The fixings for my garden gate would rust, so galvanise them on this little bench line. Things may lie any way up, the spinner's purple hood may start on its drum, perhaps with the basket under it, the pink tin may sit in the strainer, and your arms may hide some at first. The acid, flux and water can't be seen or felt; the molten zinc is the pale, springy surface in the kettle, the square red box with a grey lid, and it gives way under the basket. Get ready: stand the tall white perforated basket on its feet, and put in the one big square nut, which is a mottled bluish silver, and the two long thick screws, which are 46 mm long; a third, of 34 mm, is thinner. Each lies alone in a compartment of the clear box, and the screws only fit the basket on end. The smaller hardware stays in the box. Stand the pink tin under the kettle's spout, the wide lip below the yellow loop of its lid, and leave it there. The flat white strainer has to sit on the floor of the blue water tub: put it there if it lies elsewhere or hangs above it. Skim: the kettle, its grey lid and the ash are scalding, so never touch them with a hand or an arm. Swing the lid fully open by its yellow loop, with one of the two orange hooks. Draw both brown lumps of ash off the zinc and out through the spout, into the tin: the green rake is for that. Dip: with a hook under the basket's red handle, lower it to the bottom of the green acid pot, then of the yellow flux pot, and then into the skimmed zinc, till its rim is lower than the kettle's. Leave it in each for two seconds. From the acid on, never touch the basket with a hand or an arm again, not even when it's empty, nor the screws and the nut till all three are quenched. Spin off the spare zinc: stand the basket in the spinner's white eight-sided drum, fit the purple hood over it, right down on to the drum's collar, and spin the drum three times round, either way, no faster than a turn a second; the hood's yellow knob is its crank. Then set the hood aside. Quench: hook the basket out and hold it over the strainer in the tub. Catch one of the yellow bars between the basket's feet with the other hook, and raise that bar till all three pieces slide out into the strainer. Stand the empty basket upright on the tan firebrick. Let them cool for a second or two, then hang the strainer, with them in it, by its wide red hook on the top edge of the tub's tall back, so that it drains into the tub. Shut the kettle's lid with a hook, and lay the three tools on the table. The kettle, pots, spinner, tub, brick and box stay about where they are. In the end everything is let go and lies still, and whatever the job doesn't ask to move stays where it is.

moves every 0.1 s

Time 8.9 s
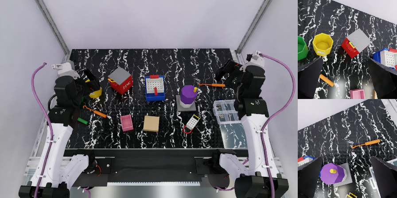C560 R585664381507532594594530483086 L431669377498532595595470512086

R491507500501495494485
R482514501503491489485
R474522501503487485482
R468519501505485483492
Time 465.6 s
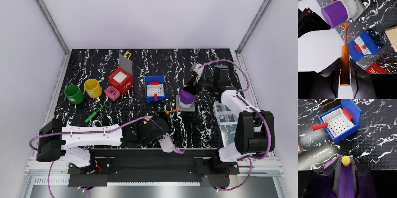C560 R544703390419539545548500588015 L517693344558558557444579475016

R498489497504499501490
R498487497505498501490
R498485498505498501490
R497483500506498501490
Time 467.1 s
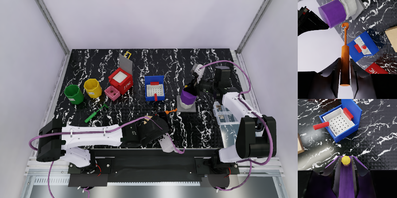C560 R545701388420539546549499587015 L517693344558558557444579475016

R496489505505497502490
R497490505505498502490
R497491505504498501490
R497491505504498501490
R497491505504498501490
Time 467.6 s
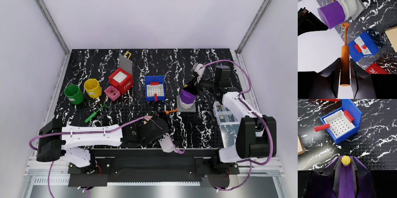C560 R544699388419537546548497588015 L517693344558558557444579475016

R499495504503499501490
R501503501
R502509498497501499490
R502510498497501499490
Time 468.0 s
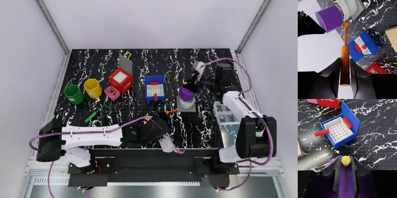C560 R543696390418534546547494588015 L517693344558558557444579475016

R502510498497502499490
R502510498497502499490
R502510498497501499490
R503509498497502499490
R502509498497502499490
R501508498497501499490
R502505499
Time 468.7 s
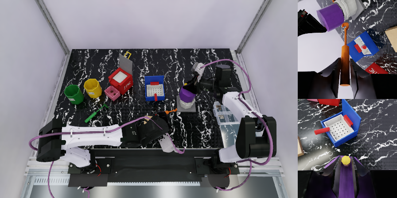C560 R544698389418535546547495588015 L517693344558558557444579475016

R502502501
hold
R500496501
R500490502
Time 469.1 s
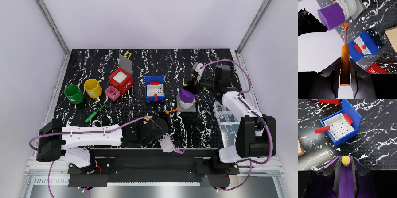C560 R544699389418536545547497588015 L517693344558558557444579475016

R500487503
R500483505
R499482505
R499484504
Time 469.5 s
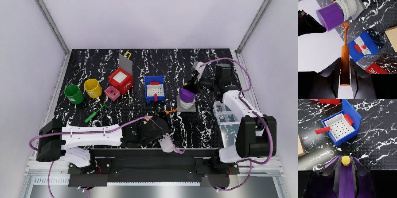C560 R544697389419537545548498588015 L517693344558558557444579475016

R499482503
R500480503
R500476504501500500490
R500473504
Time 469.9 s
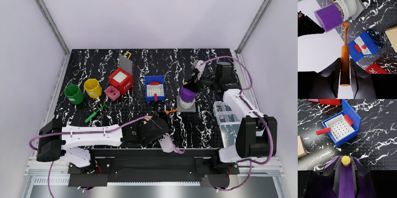C560 R544695389419537545548499588015 L517693344558558557444579475016

R500471503500500500490
R500471503499500500490
R500471501
R500471501498500500490
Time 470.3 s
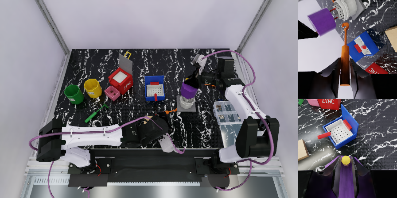C560 R544689390419538545548499588015 L517693344558558557444579475016

R500471500
R500471499
R500480498
R500488498
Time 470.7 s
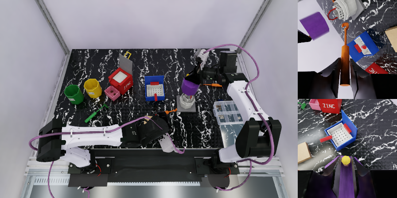C560 R544681391419538544548500588015 L517693344558558557444579475016

R500494498
R500494499
R500493500
R499492501
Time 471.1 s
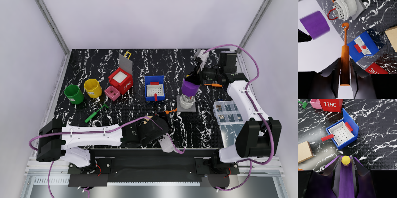C560 R544682390419539543548502588015 L517693344558558557444579475016

R499492501
R499492501
R500494501
R500497500
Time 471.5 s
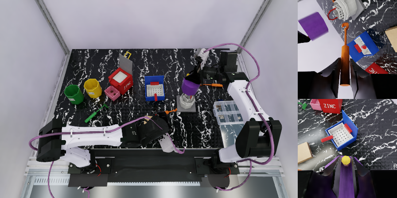C560 R544680390419539544548501588015 L517693344558558557444579475016

hold
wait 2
R501494513499501500490
R502489527498504500490
R502489528498504500490
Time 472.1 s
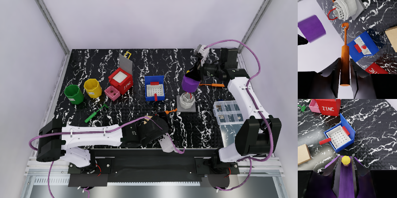C560 R544677395419538545548499587015 L517693344558558557444579475016

R502497534498505500490
R503504536497505500490
R502505535498505500490
R502508540500505500490
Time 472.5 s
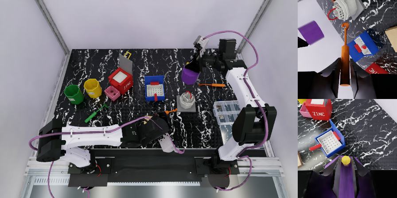C560 R544676404421538547551500586015 L517693344558558557444579475016

R502512541502505500490
R502508537503505500490
R502513540504505500490
R502517540504505500490
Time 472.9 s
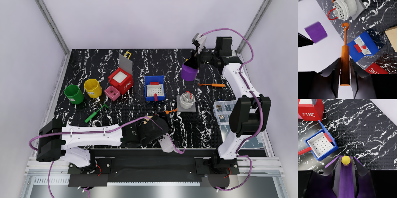C560 R545681414423539550554500584015 L517693344558558557444579475016

R501513534505504501490
R501519535504504501490
R501523534504504501490
R501518530504504500490
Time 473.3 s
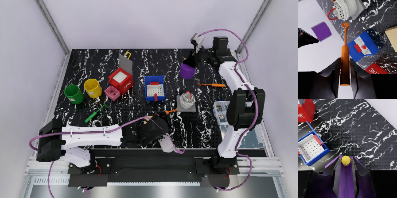C560 R545687421424539552556500583015 L517693344558558557444579475016

R501524531504504500490
R501526531504504500490
R500518527505503500490
R500524528504504500490
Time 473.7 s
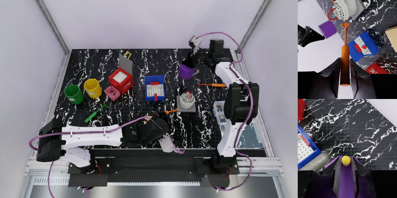C560 R546697429425540554558500581015 L517693344558558557444579475016

R500528528503504501490
R500521525504503501490
R499528521502503501490
R500529515501502500490
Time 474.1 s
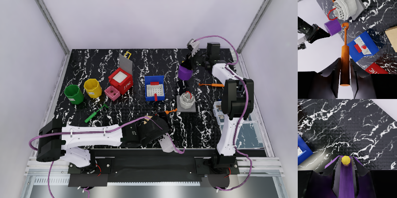C560 R546707434426540555560501580015 L517693344558558557444579475016

R500521512
R499523507501502500490
R499523503500502500490
R499524500499501500490
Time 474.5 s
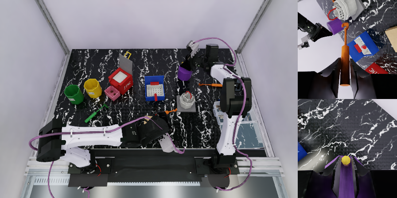C560 R546711436427540556561500580015 L517693344558558557444579475016

R499524498
R499526497
R499525497
R499521497
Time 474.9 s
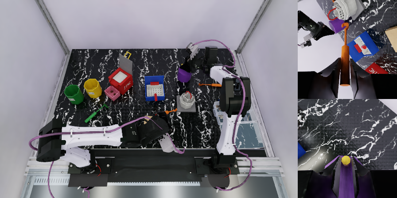C560 R546714435427540555561501580015 L517693344558558557444579475016

R499520498
R499521499
R499519499
R498515500
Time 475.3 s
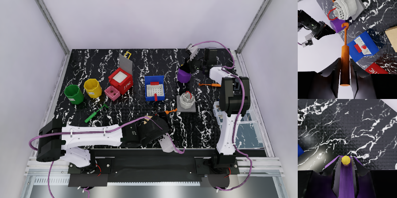C560 R546716436427540555561501580015 L517693344558558557444579475016

R498509500500500500490
R498507500
R498507500
R498507500
R498507500
R498507500
R498507500
R498507500
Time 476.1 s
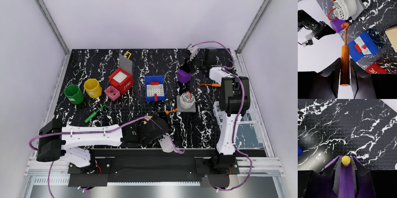C560 R546716436427540555561500580015 L517693344558558557444579475016

R498508499
R499507498
R499506498
R499502499
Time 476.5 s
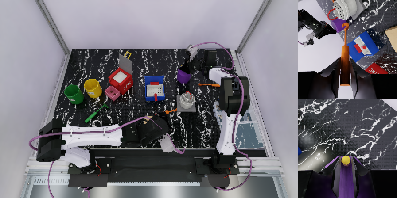C560 R546718436427539556561500580015 L517693344558558557444579475016

R499502499
R499502499
R500502499
R501502499
R501502499
R501502499
R501502499
R501502499
R501502499
R501502499
R500502499
R500502499
R500502499
R500502499
R500502499
R501502499
R500502499499501500527
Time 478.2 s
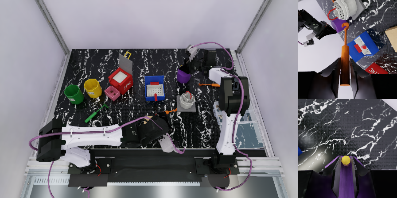C560 R546718436427540556560500580015 L517693344558558557444579475016

R500502499499501500527
R500502499500500500524
hold
hold
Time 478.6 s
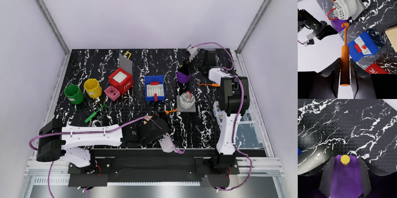C560 R546718436427540556561500579040 L517693344558558557444579475016

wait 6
R500487498498500500500
R500475496
R502460498496504501500
R505446500496508502500
R511447500494515504500
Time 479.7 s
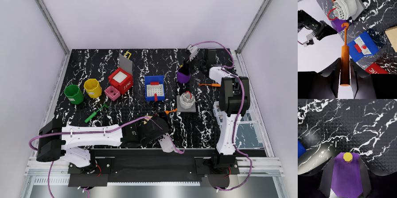C560 R546717434429544554563507577040 L517693344558558557444579475016

R516449501495520504500
R521451503496524505500
R525457504496526505500
R526467501495527505500
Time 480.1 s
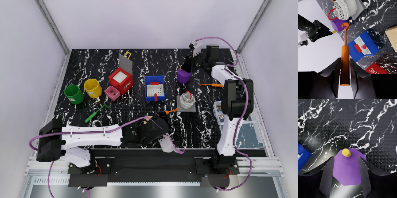C560 R550711433438548563576515563040 L517693344558558557444579475016

R527472501494528505500
R526474500494528505500
R527471501495528505500
R527469501496528505500
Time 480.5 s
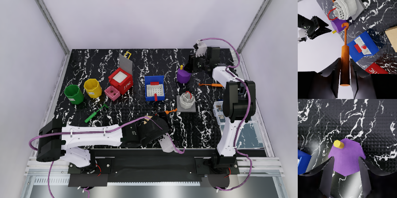C560 R555712431452555569588525542040 L517693344558558557444579475016

R527469501496528505500
R526471500496528504500
R526474499495528504500
R527474498495528504500
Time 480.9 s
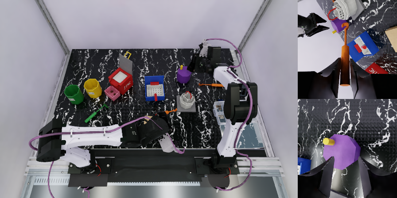C560 R560712429465560572593529521040 L517693344558558557444579475016

R527474498495529505500
R528470499496529505500
R527467501497529505500
R527466501497528504500
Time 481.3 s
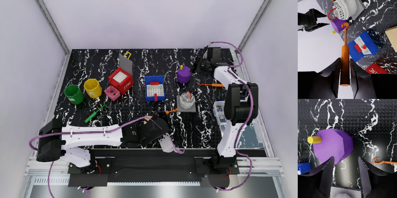C560 R565715425481571568594534491040 L517693344558558557444579475016

R527465503498528504500
R527466503498528504500
R527472502497528504500
R528475501496529504500
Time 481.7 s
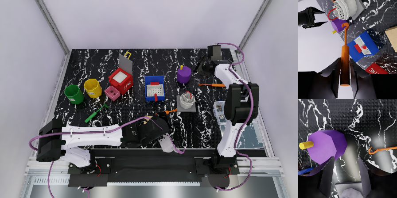C560 R569715423493577563588534468040 L517693344558558557444579475016

R529477501495529503500
R529480501495529503500
R529485501494529503500
R530492499492529503500
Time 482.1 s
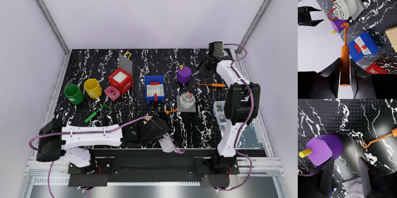C560 R573712421504582557577533446040 L517693344558558557444579475016

R530496497491529503500
R530496497491529502500
R530494496491529502500
R530493496491529501500
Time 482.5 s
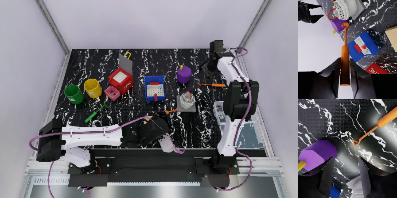C560 R578715419512589544561528426040 L517693344558558557444579475016

R531494495491529501500
R531495493490530501500
R531497492490529500500
R531497492489529500500
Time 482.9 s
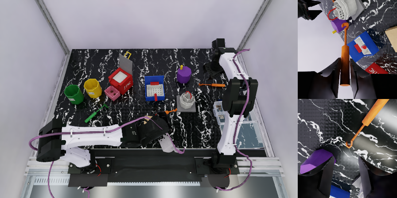C560 R583717418518594530541520411040 L517693344558558557444579475016

R531498491489529500500
R531498490489529500500
R531499488489529499500
R530501488489528499500
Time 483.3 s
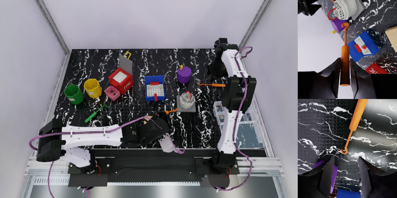C560 R588719417519597516521512403040 L517693344558558557444579475016

R529501489489525498500
R526500490491521498500
R523498493494516497500
R520497494496513497500
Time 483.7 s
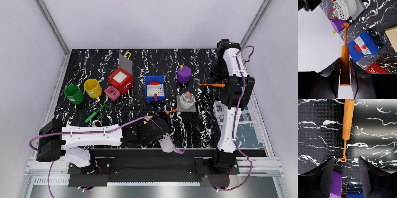C560 R592723415519598502502502400040 L517693344558558557444579475016

R519495498498510497500
R519495502500509497500
R519497503500508497500
R518497503500508498500
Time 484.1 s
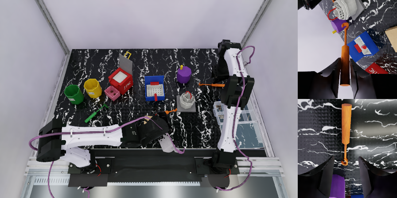C560 R594725416519598500496500400040 L517693344558558557444579475016

R516495502500506497500
R514493500500505497500
R512491498500504497500
R512490498500504497500
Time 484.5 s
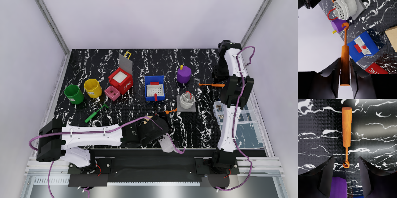C560 R595726416519598498494500400040 L517693344558558557444579475016

R512490499501503497500
R512490500501503497500
R511492499501503497500
R509493499500502497500
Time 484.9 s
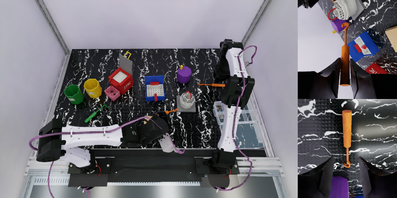C560 R597724416520598499491500400040 L517693344558558557444579475016

R506496499
R502497499
hold
R499504498
